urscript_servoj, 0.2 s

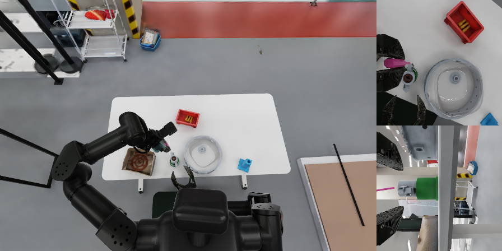R joints -20 -28 96 -96 161 21 62, 304 78 71, 90 42 -12, -42 91 1, 68. L joints -88 54 -78 -118 101 78 13, 394 132 209, 16 -29 -95, -87 -49 0, 14. Camera 69 41 1227, 41 -2 -91, -2 -100 2
servoj([-0.3491, -0.4953, 1.6695, -1.6676, 2.8102, 0.3664, 1.0864]) # right
rq_move(73) # right
servoj([-1.5438, 0.9375, -1.3640, -2.0544, 1.7679, 1.3569, 0.2232]) # left
rq_move(217) # left

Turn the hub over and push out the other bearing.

servoj([-1.5970, 0.9036, -1.4118, -1.9980, 1.7405, 1.3584, 0.1776]) # left
rq_move(255) # left
